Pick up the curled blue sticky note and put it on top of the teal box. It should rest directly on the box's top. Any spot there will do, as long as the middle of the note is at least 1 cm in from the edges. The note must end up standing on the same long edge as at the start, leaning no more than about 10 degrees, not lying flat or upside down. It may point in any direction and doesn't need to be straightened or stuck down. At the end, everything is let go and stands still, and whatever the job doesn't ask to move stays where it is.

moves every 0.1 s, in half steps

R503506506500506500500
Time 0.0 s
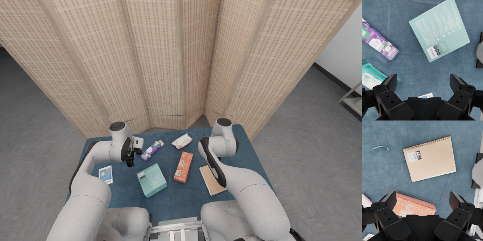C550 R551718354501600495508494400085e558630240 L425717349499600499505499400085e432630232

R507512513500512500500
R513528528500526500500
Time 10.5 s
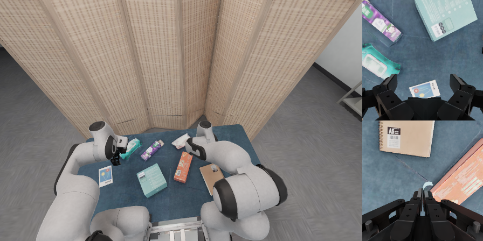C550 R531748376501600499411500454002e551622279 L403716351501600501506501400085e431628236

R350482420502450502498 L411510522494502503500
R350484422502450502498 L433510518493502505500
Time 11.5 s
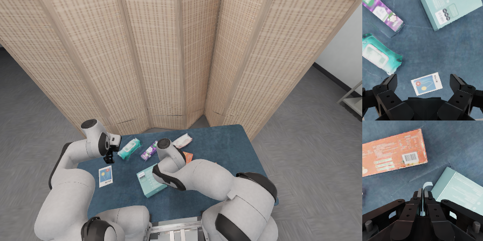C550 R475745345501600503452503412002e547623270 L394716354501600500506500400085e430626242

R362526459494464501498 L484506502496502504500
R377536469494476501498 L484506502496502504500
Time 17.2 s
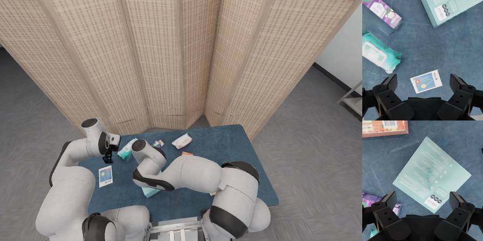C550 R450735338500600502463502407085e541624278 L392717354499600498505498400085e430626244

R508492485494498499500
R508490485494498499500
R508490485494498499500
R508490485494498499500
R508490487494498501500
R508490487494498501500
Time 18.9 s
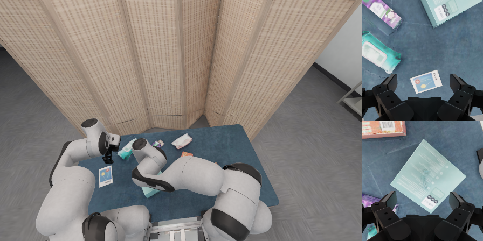C550 R450733336500600500464500407085e542623276 L392717354499600498505498400085e430626244

R504506500
R504506500
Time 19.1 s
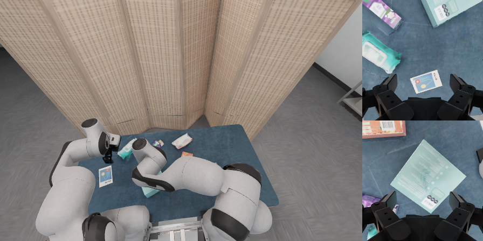C550 R450733337500600500464500407085e542623276 L392717354499600498505498400085e430626244

R504506500
R502506500
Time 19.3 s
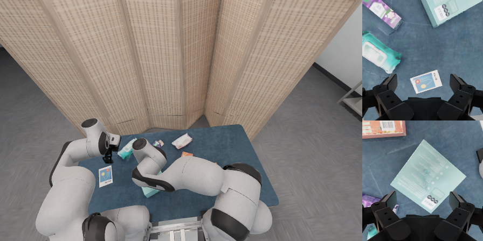C550 R450733337500600500464500407085e542623276 L392717354499600498505498400085e430626244

R502506500
R502506500
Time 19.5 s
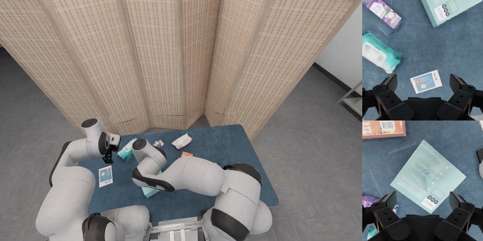C550 R450733336500600500464500407085e542623276 L392717354499600498505498400085e430626244

R502506500
R502504500
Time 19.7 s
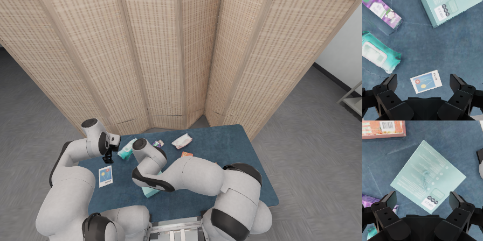C550 R450733336500600500464500407085e542623276 L392717354499600498505498400085e430626244

R500504500
R500504500
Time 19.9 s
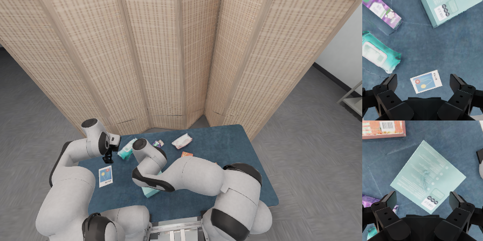C550 R450734336500600500464500407085e542623276 L392717354499600498505498400085e430626244

hold
R500504500
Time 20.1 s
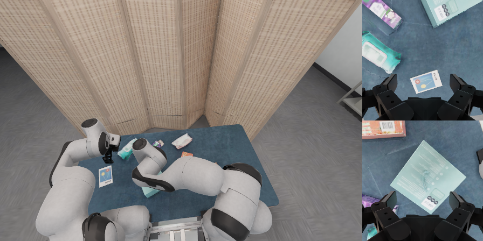C550 R450734336500600500464500407085e542623276 L392717354499600498505498400085e430626244

done
